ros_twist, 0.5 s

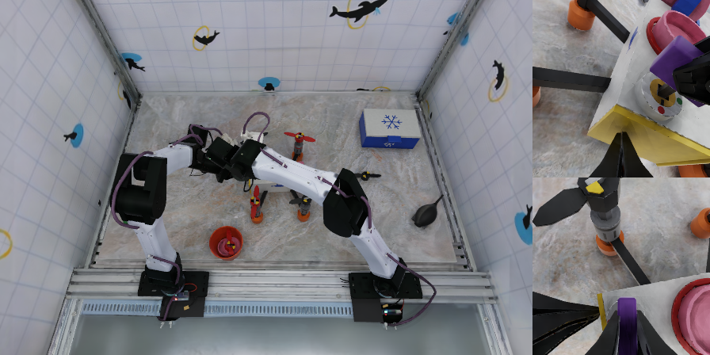R 331 74 137, 58 -9 -81, -13 -99 2, 10. L 338 109 84, 4 -86 -51, -85 -30 44, 0. Camera -172 14 950, 49 2 -87, 1 -100 -2

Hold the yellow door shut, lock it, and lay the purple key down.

right_twist: {linear: {x: 0.000, y: -0.010, z: 0.010}, angular: {x: 0.02, y: -0.02, z: 0.10}}
right_gripper: {position: 0.000}
left_twist: {linear: {x: -0.005, y: 0.045, z: 0.029}, angular: {x: 0.00, y: -0.01, z: 0.00}}
left_gripper: {position: 0.001}
